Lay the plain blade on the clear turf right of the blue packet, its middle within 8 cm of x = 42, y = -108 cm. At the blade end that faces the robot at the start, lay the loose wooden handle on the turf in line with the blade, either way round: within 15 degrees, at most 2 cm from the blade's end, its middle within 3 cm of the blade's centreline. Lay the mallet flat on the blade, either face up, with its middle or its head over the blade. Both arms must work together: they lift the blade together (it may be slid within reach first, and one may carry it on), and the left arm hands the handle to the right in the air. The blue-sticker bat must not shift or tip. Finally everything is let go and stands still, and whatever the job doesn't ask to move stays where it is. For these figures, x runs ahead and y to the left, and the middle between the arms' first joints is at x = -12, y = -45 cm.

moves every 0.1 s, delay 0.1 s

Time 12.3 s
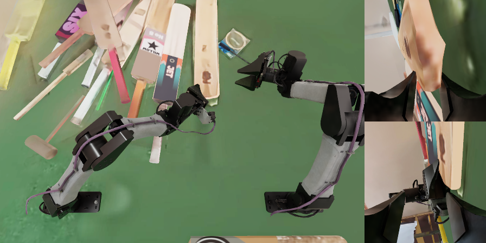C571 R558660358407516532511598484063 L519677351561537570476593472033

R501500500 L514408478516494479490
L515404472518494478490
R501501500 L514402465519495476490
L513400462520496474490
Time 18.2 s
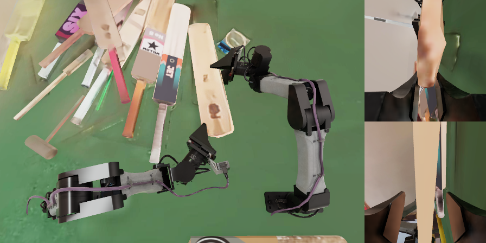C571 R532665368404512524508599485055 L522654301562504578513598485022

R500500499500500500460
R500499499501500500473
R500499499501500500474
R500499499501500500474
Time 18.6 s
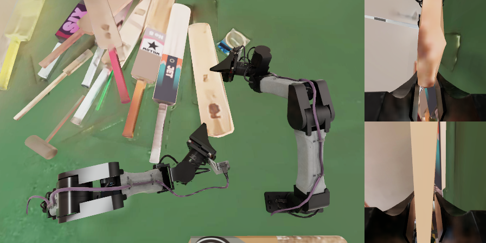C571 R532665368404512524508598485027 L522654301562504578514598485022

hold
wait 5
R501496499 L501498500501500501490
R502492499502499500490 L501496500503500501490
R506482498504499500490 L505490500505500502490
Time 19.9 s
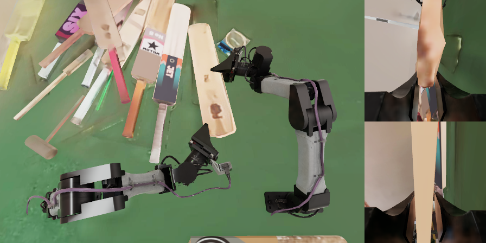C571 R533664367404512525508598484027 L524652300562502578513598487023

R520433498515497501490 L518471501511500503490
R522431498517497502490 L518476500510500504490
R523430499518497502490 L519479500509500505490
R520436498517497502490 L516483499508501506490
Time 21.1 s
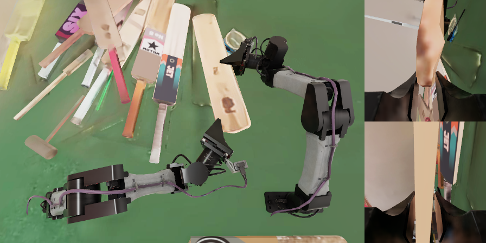C571 R540652368404511527508599487027 L533642301561493579517598496024

R506462498512497501490 L503500499503501506490
R503471498510497501490 L501504500502501505490
R500481499507498501490 L498508501500500504490
R499488500505498501490 L497510503498499503490
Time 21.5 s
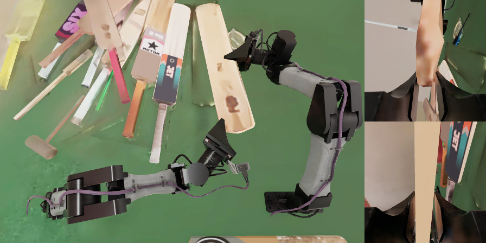C571 R542644368404509526508600495027 L535638300563490577514599501024

R499491500503499501490 L496510503497499502490
R499492500503499501490 L496510503497498502490
R499493500 L496510503497498501490
R499494500 L496510503497499501490
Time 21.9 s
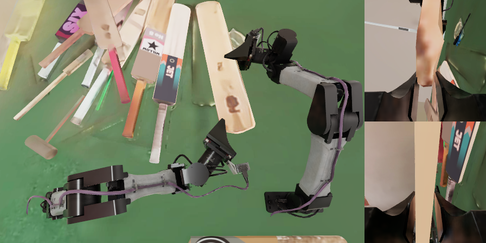C571 R542643368404508526508600497027 L535638300563490577513599502024

R499495500 L496510503497499501490
R499497500 L497509502498499501490
R499498500 L497508500
L498507500
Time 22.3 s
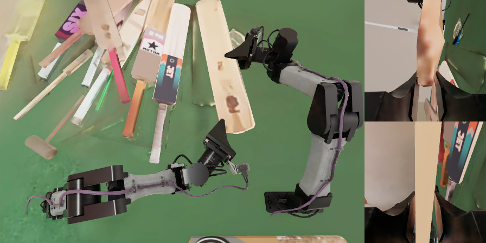C571 R542642368404507525507600500027 L535639300563491577513599501023

L498507500
L499505500
L499505500
L499504500
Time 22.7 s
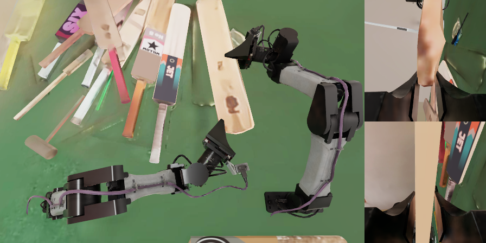C571 R542642368403506525507600501027 L535640300563491577513599501022

L499504501
L499503501
L500503500
L500503500
L500503500499500501525
L500503500499499501525
L500502500499500501522
hold
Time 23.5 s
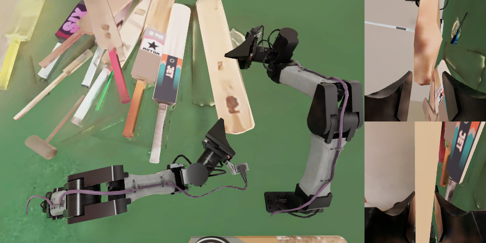C571 R542642368403506525507600501027 L534640300563492577513599500046

hold
hold
hold
L500497500501500499500
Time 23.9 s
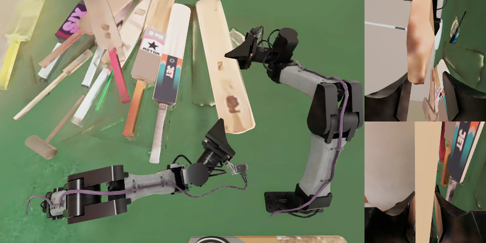C571 R542642367403507525507600499027 L534641300563493577512599499046

L498495500501499498500
L492495494
R500500502 L486495488500498497500
R507501503501503499490 L471498481496500497521
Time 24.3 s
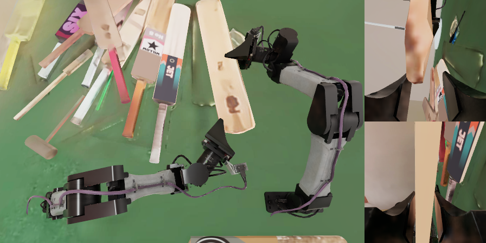C571 R542642367403507525507600500027 L533642300563494578511599499046

R514501503500506499490 L461496473493502497521
R533502503499511497490 L446492473487503496514
R552503502498516496490 L437487480483503495500
R571505501498521494490 L425488489478499496500
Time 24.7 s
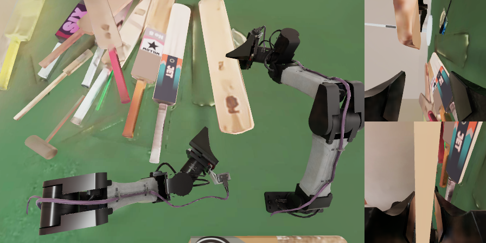C571 R545642367404508528508600499027 L519646292564504576506599490067

R581506502499524493490 L420494493475498498500
R582509502499524492490 L417502494472495500500
R578512499498523492490 L414508496469493502500
R573515496497521493490 L413512496467490503500
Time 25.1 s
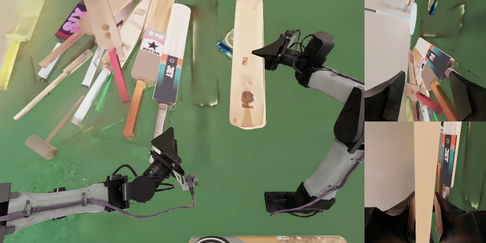C571 R571640369415513551512599495027 L492639290562517576512594469067

R570518492497520493490 L411516493465487503500
R568520490497518494490 L411520490463484503500
R568520489497517494490 L410523488462481503500
R566522488498515494490 L414520488462476501500
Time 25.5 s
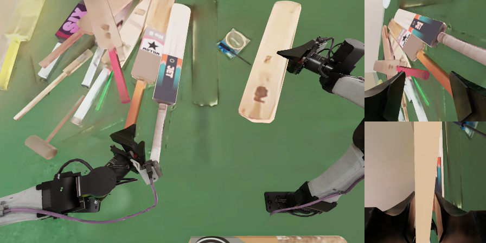C571 R595642369430520569516598488027 L465636290553537576524579444067

R564523488499514494490 L419510488463473497500
R562527487499513494490 L425507488466470494500
R560529486499512495490 L428508486468468492500
R558534486499511495490 L435510485470467490500
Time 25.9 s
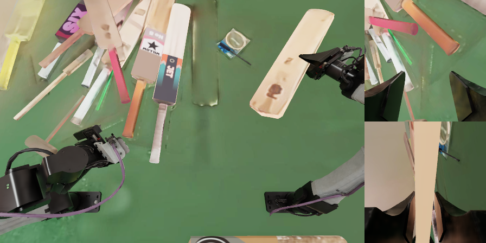C571 R618646368446525581518597482027 L439637290532560574548557433067

R558539486498511496490 L441509486473466489500
R557545487498510496490 L447507488476465486500
R557551489497511496490 L452506489479465485500
R551557492498509497490 L455506491482464484500
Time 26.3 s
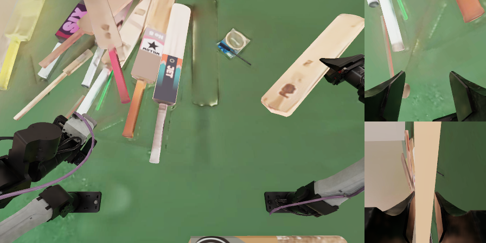C571 R638648364461527588521596480027 L417641289509575565579535449067

R546557496499507496490 L459507493484465483500
R532554498501503496490 L462508495486464483500
R521550500503500496490 L463509497487464482500
R508544500504497497490 L464509499490464481500
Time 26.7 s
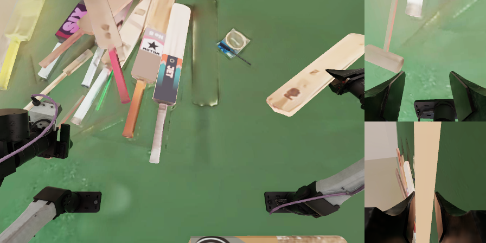C571 R653662362472533590518594471027 L399644287493584553598517487067

R501542500503496498490 L463508501493463481500
R498535499503495499490 L463509503494463481500
R497529498503495499490 L463509505496462481500
R497523498503496499490 L462510507498462481500
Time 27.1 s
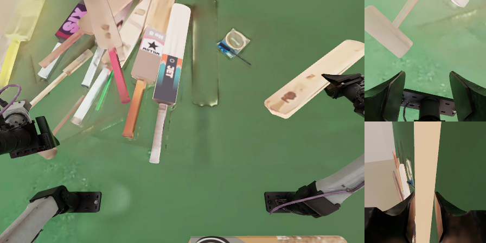C571 R654670362473533590518594471027 L384651285487592536595501531067

R497521497503496499490 L460511509499461482500
R496521497503496500490 L459512510500462483500
R496521497502496500490 L458512510500463484500
R496522496502496500490 L465509509501470487500
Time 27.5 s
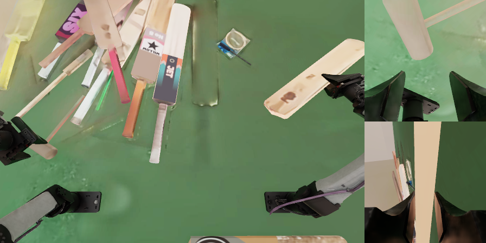C571 R654670362474532591519594472027 L371658284491597523571490570067

R496523496501496501490 L471506508502477490500
R495521496501496501490 L483500509503487494500
R495514496501496501490 L490497509503493497500
R495508495500497502490 L495495509504497498500
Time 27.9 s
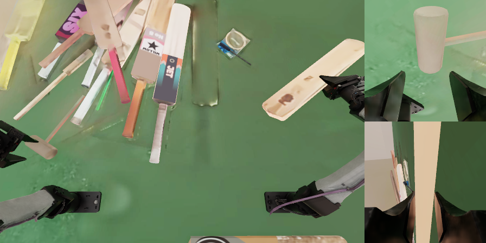C571 R655674363473531591521594474027 L363661283495598518551487585067

R495505495499497503490 L496495508503499499500
R495504496498498503490 L496495507503499499500
R496504497498499502490 L496495507503499499500
R498504498 L497497506
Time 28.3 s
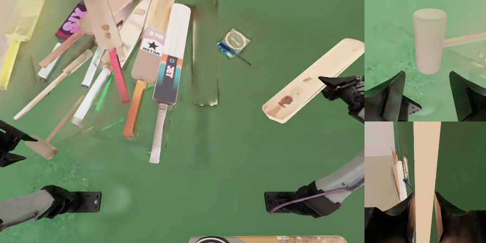C571 R654674362470530591521595476027 L362661284495598520549485586067

R498504498 L499499503
R499504498
R499504498
R499504498
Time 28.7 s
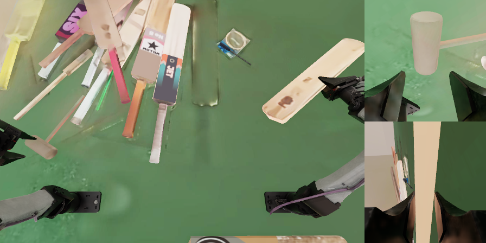C571 R654674362470530591522595476027 L362660285496598521549483586067

R499504498498501502517 L493503506502500503500
R499503499498501502517 L486507512504500505500
R499503499498501502515 L482517516504500505500
R500503499 L481527517504499505500
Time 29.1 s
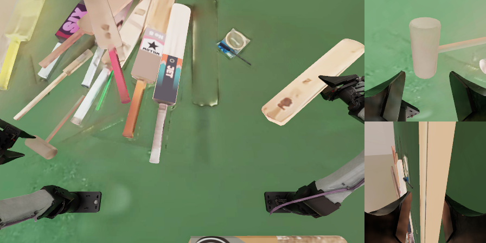C571 R653674362469530590521595476043 L360661287494597523549482585067

R500502497499500500500 L488537513502499502500
R500502495 L495543507500499500500
R502502486500499500500 L503541501497500498500
R504501477 L507536498496500497500
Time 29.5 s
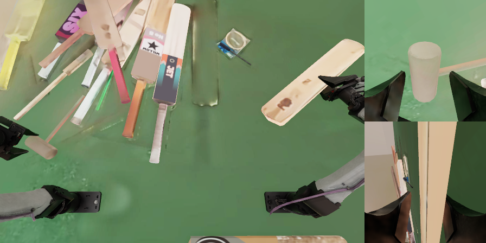C571 R653675361469530590520595475044 L356671291492597525548482586067

R507498467 L508525496497500498500
R510495462499500499500 L509518494497500498500
R512484461 L509512494497501498500
R511477464497501497500 L508510495497501498500
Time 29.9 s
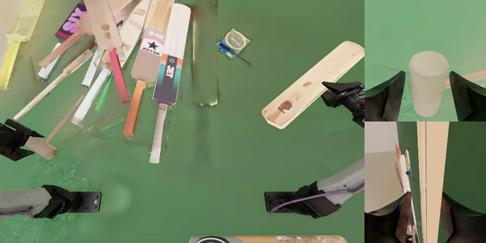C571 R655674353467528590517596476043 L356677291494597523547482587067

R508468469497501497500 L509510494497501498500
R507460473499501497500 L509509494498501499500
R505470480498502497500 L508508494
R501491485495502500500 L509508494497501499500
